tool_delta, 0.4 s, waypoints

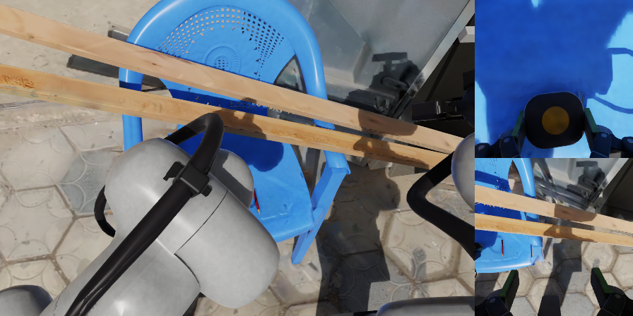R 377 567 400, -5 87 50, 99 -1 11, 91. L -37 1039 417, 3 93 38, 100 0 -7, 70. Camera 1024, 4 88 47, 100 -5 0

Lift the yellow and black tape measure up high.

L488521423512502474460
